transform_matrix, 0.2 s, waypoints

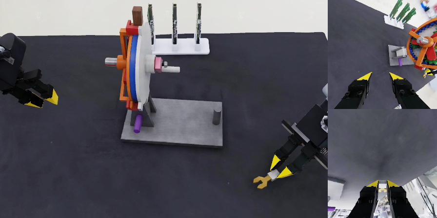R 489 -234 49, -26 55 -79, -91 -42 1, 17. L 622 272 171, 18 -43 -89, -19 -90 40, 38. Camera 128 17 686, 66 0 -75, -4 -100 -3
right matrix: 0.329 -0.907 -0.263 0.489 -0.721 -0.422 0.550 -0.234 -0.610 0.009 -0.793 0.049; gripper: 0.017
left matrix: 0.965 -0.188 0.180 0.622 -0.096 -0.899 -0.428 0.272 0.242 0.396 -0.886 0.171; gripper: 0.038

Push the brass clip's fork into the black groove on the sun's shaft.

right matrix: 0.334 -0.907 -0.257 0.490 -0.721 -0.421 0.551 -0.233 -0.608 0.001 -0.794 0.051; gripper: 0.000
left matrix: 0.965 -0.189 0.180 0.622 -0.096 -0.898 -0.429 0.272 0.243 0.397 -0.885 0.172; gripper: 0.039
